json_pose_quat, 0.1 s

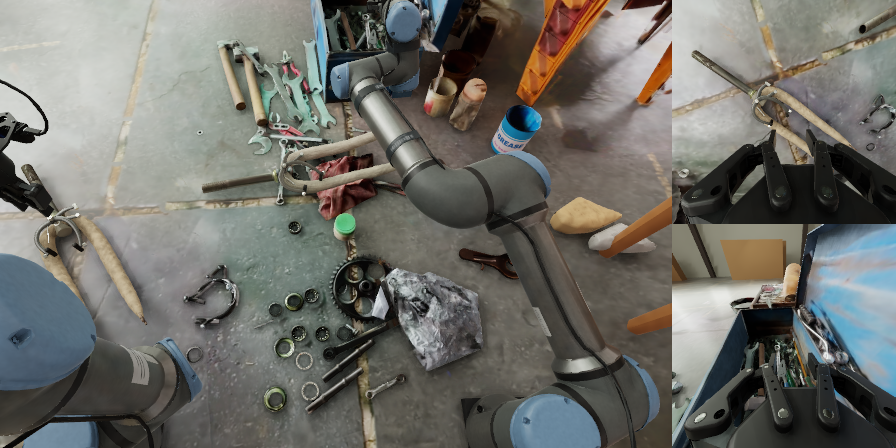R 1074 -206 220, 91 -4 -42, -5 -100 0, 52. L 427 570 181, -1 0 -100, -26 -97 1, 48. Camera 12 -6 880, 47 -4 -88, -2 -100 4
{"right": {"position": [1.074, -0.206, 0.220], "rotation": [0.011, 0.842, -0.020, 0.539], "gripper": 0.052}, "left": {"position": [0.427, 0.570, 0.181], "rotation": [0.002, 0.992, -0.129, -0.004], "gripper": 0.048}}

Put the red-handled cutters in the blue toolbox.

{"right": {"position": [1.074, -0.205, 0.224]}, "left": {"position": [0.427, 0.571, 0.181]}}
